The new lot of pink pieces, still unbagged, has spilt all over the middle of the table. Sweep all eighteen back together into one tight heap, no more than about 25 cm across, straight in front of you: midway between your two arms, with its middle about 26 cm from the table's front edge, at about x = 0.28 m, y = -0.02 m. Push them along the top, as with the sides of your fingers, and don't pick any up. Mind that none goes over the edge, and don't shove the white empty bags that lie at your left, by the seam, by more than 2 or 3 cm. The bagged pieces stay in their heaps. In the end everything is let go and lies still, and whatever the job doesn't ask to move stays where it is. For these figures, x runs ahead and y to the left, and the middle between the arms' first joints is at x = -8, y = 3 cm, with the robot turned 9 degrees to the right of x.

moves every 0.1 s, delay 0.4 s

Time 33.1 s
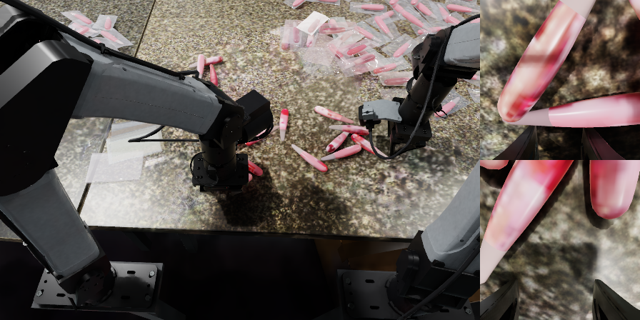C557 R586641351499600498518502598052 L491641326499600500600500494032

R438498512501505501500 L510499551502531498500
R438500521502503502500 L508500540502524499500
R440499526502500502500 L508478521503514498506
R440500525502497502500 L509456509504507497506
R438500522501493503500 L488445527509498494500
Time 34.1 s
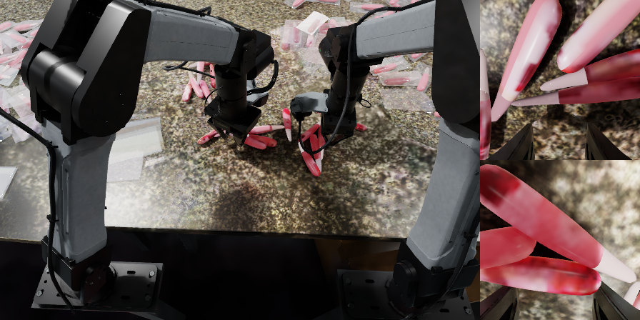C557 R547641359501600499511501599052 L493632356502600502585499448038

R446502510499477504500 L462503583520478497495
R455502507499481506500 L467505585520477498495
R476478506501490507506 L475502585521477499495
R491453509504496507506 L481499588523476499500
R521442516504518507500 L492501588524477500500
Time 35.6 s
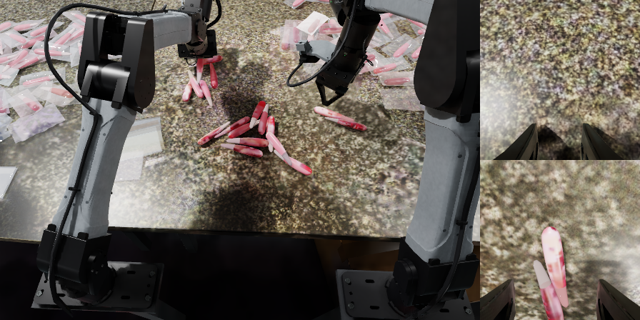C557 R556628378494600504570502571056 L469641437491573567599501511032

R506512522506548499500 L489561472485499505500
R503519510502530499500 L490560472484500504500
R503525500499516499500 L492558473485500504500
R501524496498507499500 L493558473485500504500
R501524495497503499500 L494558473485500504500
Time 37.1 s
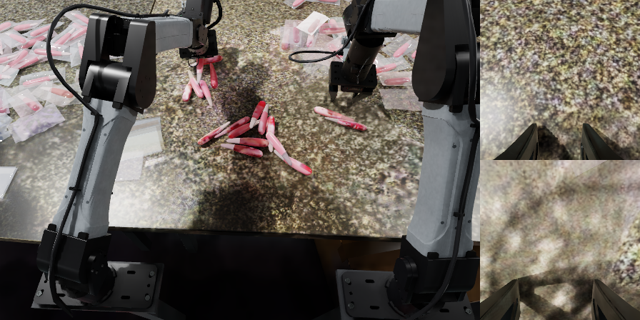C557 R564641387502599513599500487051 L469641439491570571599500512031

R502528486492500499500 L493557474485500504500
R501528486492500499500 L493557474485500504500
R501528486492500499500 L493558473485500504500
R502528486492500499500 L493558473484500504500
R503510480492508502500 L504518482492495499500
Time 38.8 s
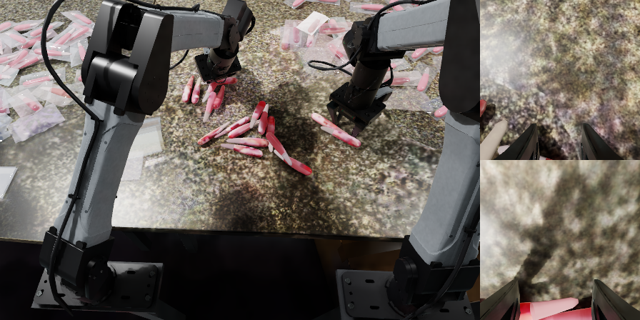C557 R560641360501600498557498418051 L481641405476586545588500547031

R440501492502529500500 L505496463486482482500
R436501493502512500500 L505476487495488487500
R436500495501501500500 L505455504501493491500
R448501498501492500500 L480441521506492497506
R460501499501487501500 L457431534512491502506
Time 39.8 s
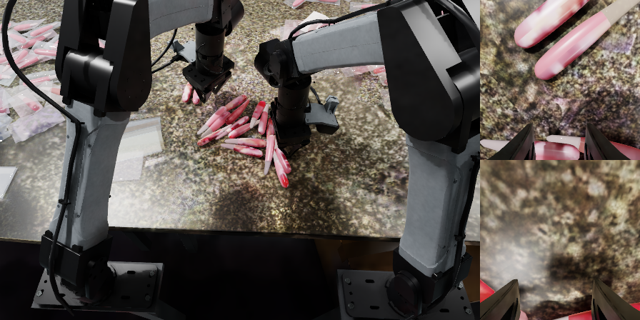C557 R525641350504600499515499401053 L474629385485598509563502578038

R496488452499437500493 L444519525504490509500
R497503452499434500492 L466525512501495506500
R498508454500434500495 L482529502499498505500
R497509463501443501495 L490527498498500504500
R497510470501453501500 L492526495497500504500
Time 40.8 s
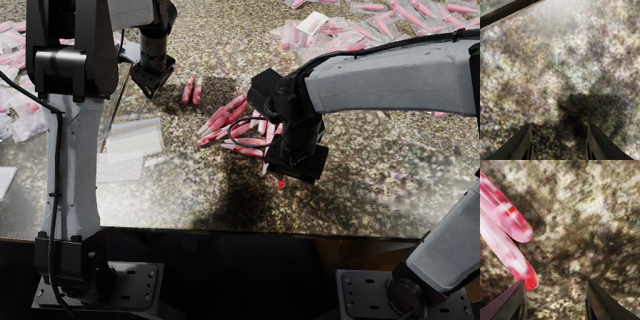C557 R526636322505600498595495468042 L441641396472596509542504591041

R504528498499497497500 L499531482491500501500
R505528495497499496500 L498531482491500501500
R506526494496500496500 L498531482491499501500
R506526494496500496500 L498531483490499501500
R506526494496500496500 L498530483490500501500
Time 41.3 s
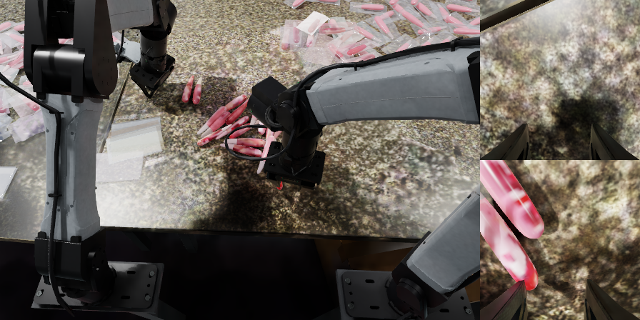C557 R524637322500600502596500473041 L441641397472595512542501591044

R506526494496500496500 L498530484491500501500
R506526494496500496500 L499530485491500501500
R506526494496500496500 L498530484491500501500
R506526494496500496500 L498530484491499501500
R506526494496500496500 L498530484491499501500
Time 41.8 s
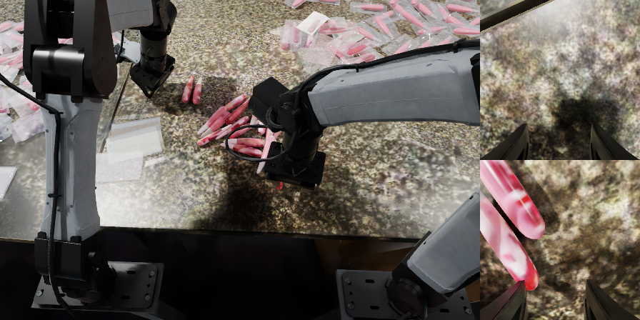C557 R524637322500600502596500473041 L441641397472595512542501591044

R506526494496500496500 L498531484491500501500
R503513497498500498500 L499515492496500500500
R500500501500500500500 L501500499500500500500
L515498500499505499500
R499504502 L529496502499509498500
R497494506502498500500 L545494496499514497500
R495484510504495500500 L560493491500518496500
R512478489501476500492 L563494483499514494500
R527473469498458500492 L560495477497508492500
R532485462498452501491 L558495474496501489500
R529502466499455502495 L558495470495496486500
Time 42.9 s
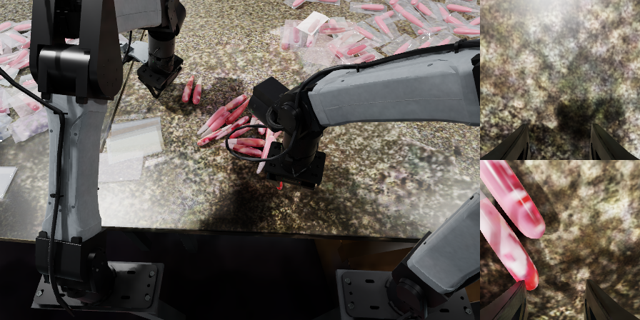C557 R524637322500600502596500473041 L451641395474596513551501586044

R516520484498471500500 L557494464492488483500
R503527501498484500500 L557494460490483481500
R488520520501492502500 L557494461491476480500
R485513525502495503500 L557494462491471480500
R482503530503491504500 L548493469494474484500
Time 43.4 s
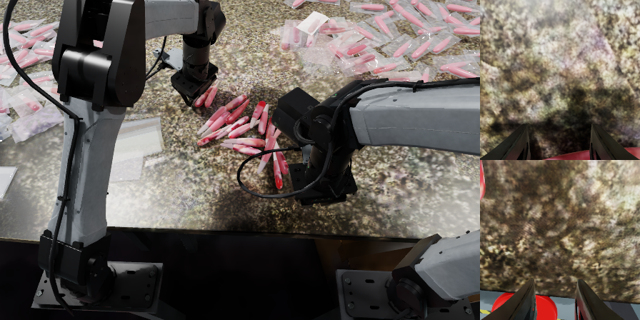C557 R536634308502600497598498518029 L473641386484598509555501583044

R478497535504487504500 L539493476497479488500
R473495541503483503500 L522473492500489492506
R470496546502481503500 L509454507503498493506
R468496549502483503500 L483447499504519500510
R468497548502485502500 L463446488506538505508
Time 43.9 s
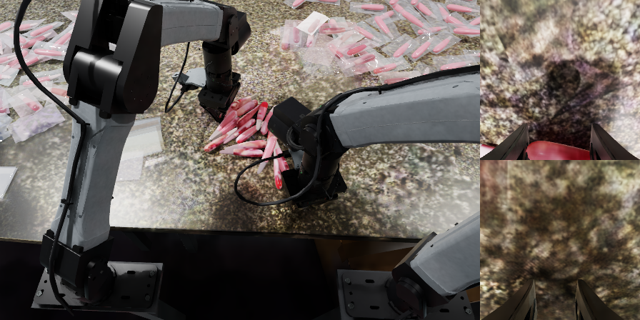C557 R531641316501600498596499527029 L490641373500600499531501595044

R468497546501489502500 L445453477506554508513
R468498546501492501500 L435464474507562510509
R474498539501495502500 L434473474509567510513
R480499532502497502500 L436476475510570508510
R488478520503497503505 L441475474512572505514
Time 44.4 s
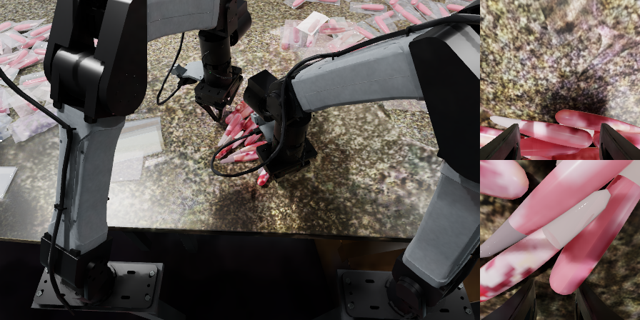C557 R519641333500600499590500544029 L484628366499600497553503585061

R494457512505497504505 L447474475513574501509
R522451505506497504515 L446475475514567500513
R546447502507497505513 L446476476515560499510
R569454503509498506521 L455478481513553499510
R577466504510497506515 L467480487512550499505
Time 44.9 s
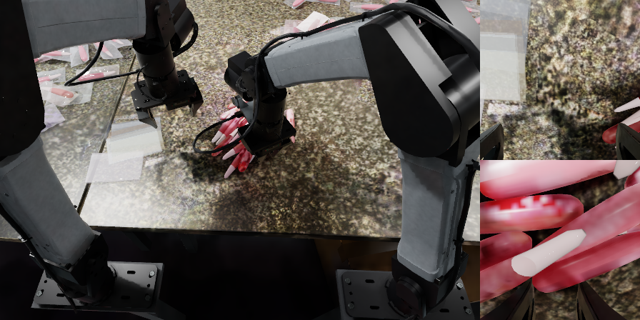C557 R513639341501600497588500547033 L458620353497599512598500521083

R577473505511495506522 L486487494508537499500
R574473507513493507515 L499494495504525499500
R574474506512495506522 L506496498503515499500
R575476505511498506516 L504496498502508498500
R563476506511497504516 L503496498501504498500
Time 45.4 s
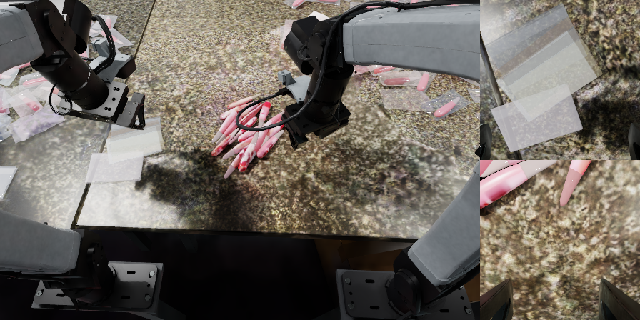C557 R541623342496600507591501542069 L438612346509597524594500465097

R550475508511495503508 L502496498501503498500
R524480506509492502500 L501496499
R508482507507492501500 L500497500
R499483508507493501500
R499483509506496501500
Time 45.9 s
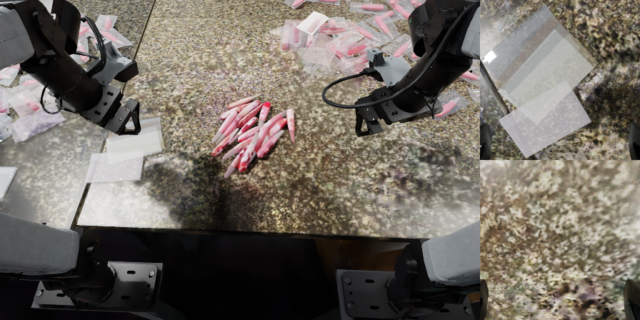C557 R572616344491598520594502535098 L439612345513596523588499453097

R500484509506497501500
R500484509506498501500
R500487506505499500500
R500492504503499500500
R500496502
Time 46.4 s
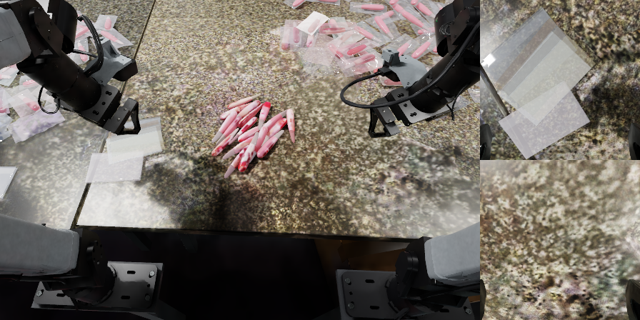C557 R574615345489597521592502540098 L440611345514596525588499452097

hold
hold
hold
L517508491498482502491
L534516481495465504491
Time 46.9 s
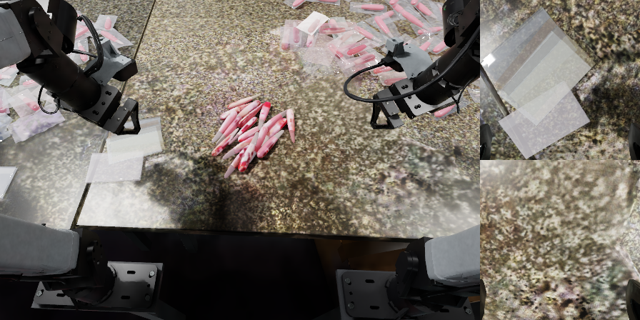C557 R574611346488596525591500541098 L440611345514596524588499452097

L555525471492454505483
L562529470492448505488
L569526473493446502482
L574524476494445499487
L578526471492446498482
L583525469491448497488
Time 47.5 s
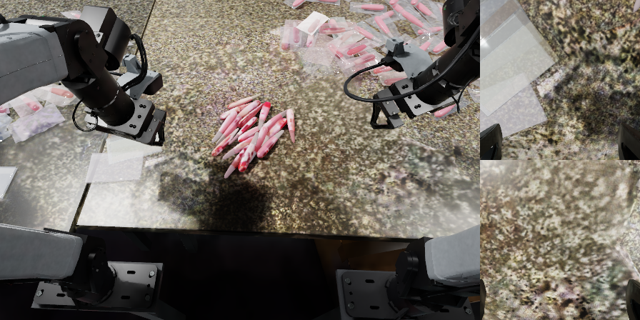C557 R574611346488596525591500541098 L458617335506598518597498476077

L571520475494456497487
L558517479495464497493
L530523486497477499500
L511532491498487502500
L500532494499494503500
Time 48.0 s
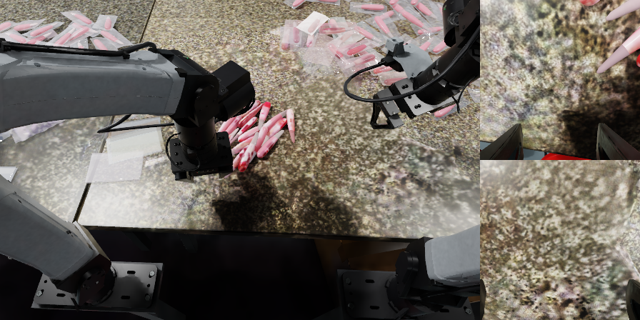C557 R574611346488596525591500541098 L488629319498600502596502526049

L495531493498497504500
L499525496
L501522498500499502500
L496519498501500503500
L492515497500501505500
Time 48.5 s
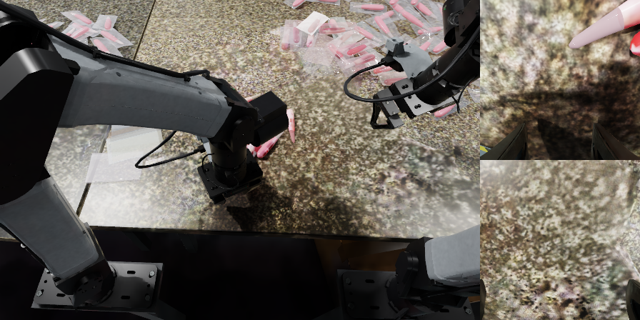C557 R574611346488596525591500541098 L495639316499600499590502544046

L492514496500501505500
L492514496500501505500
L492514496500501505500
L492514496500501505500
L492514496500501505500
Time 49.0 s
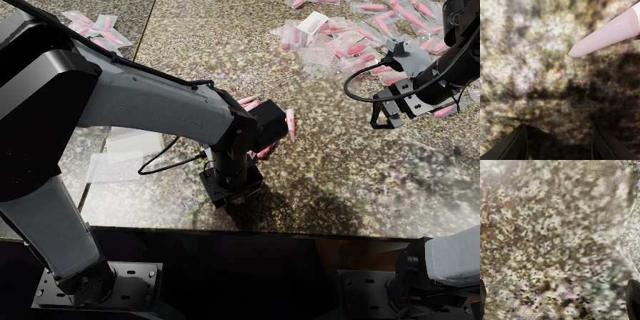C557 R574611346488596525591500541098 L495641317500600500590500544046

L492514496500501505500
L492514496500501505500
L492514496500501505500
L496504515502494504500
L500494534504487502500
L496495553504494502500
L491497564504503502500
L488501563504523504500
L489503559503538505500
L499502551502547503500
L506502545501550501500
L509503535502541500500
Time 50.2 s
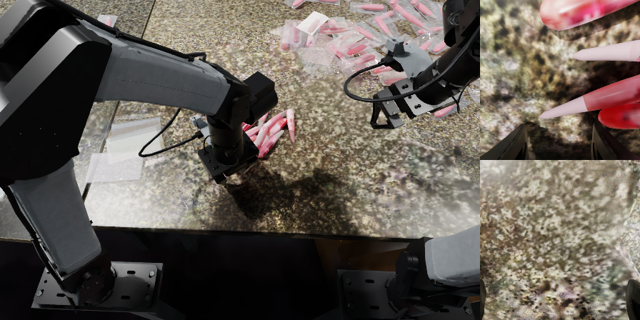C557 R574611346488596525591500541098 L493640334501600501587499549046

L510503528502532500500
L507482517504520500506
L504461511505512499506
L478454502507513501511
L455451499510516502509
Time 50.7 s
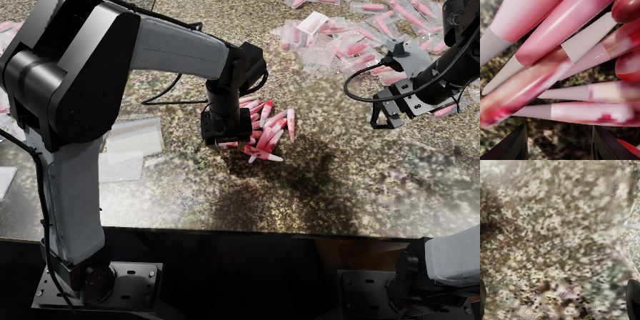C557 R574611346488596525591500541098 L493640349501600501600499503046

L436458498512520502515
L427472496512523504511
L429480496512525502516
L435480497512527499511
L434480494511524498516
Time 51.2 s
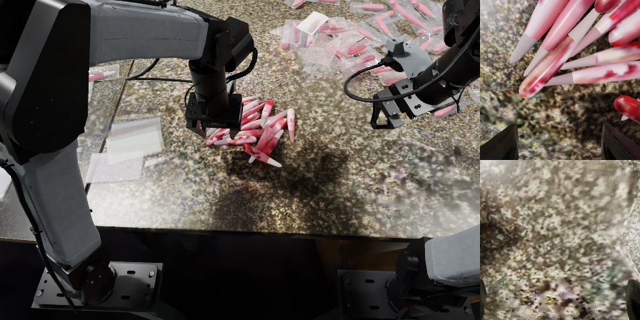C557 R574611346488596525591500541098 L482625348503600506599498487065

L434483491509521497511
L446484495509520498511
L459483499508520498507
L482490500506518498500
L495494502504514499500
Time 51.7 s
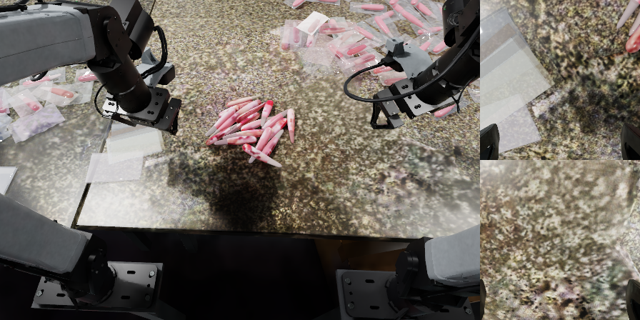C557 R574611346488596525591500541098 L450615345508598520595499470091

L504496503503510499500
L503497503502506500500
L502497503502503500500
L501497503
L501497503
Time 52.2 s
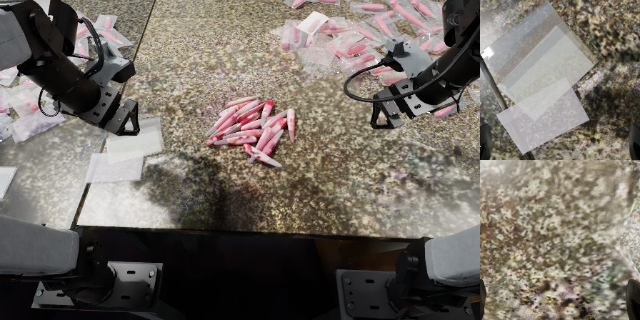C557 R574611346488596525591500541098 L439612344513596524590499456097

L501497503
L501497503
L500497503
L500497503
L500498503
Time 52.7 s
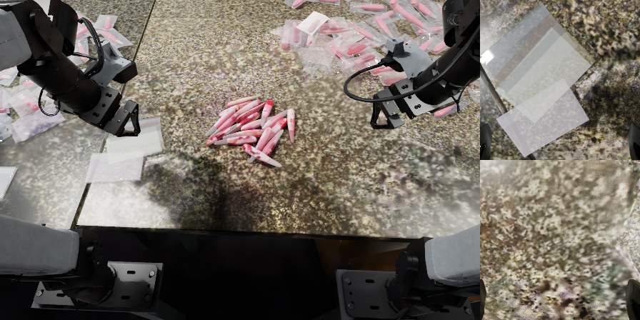C557 R574611346488596525591500541098 L439612344514596524588499453097

L500498503
L500498502
L500498502
L500498502
L500498502
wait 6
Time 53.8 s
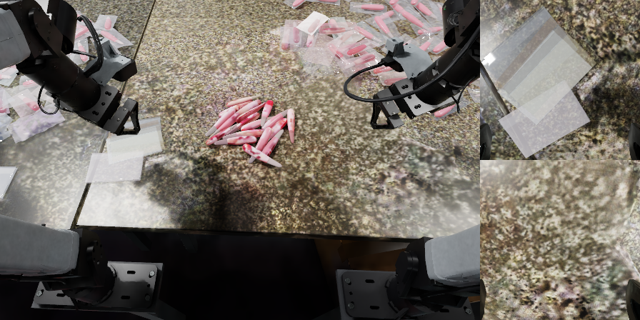C557 R574611346488596525591500541098 L439611345514596525588499453097

hold
hold
hold
hold
hold
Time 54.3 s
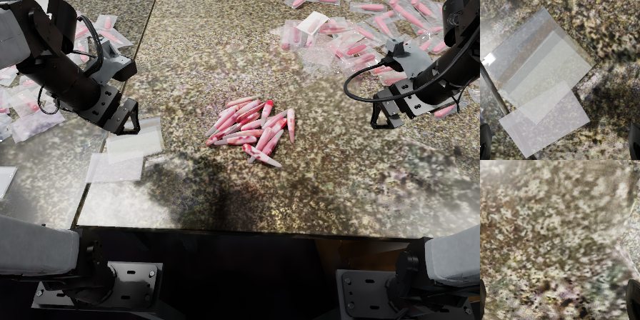C557 R574611346488596525591500541098 L439611345514596525588499453097

hold
hold
hold
hold
hold
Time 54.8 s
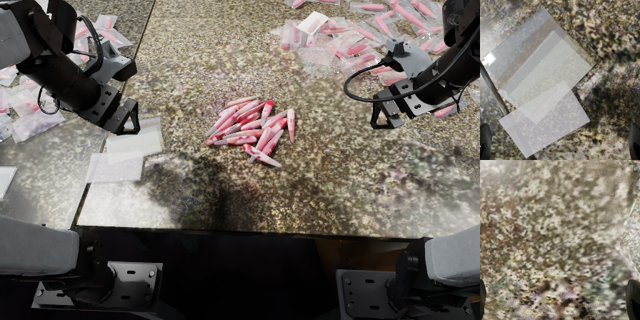C557 R574611346488596525591500541098 L439611345514596525588499453097

done
